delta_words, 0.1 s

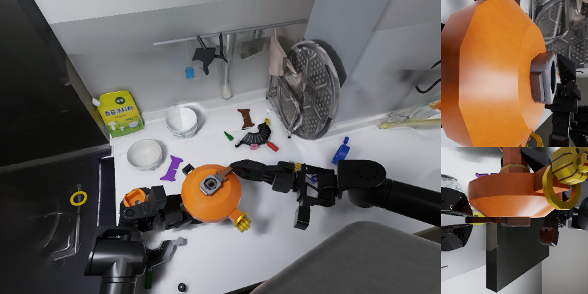R 40 608 345, -97 0 24, 0 -100 0, 10. L -23 727 289, 87 34 36, 38 0 -93, 46. Camera 766, 0 83 56, 100 0 0

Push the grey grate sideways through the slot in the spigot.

R left 1 near 2 tipaway 0 close 10 L right 0 tipaway 0 close 46
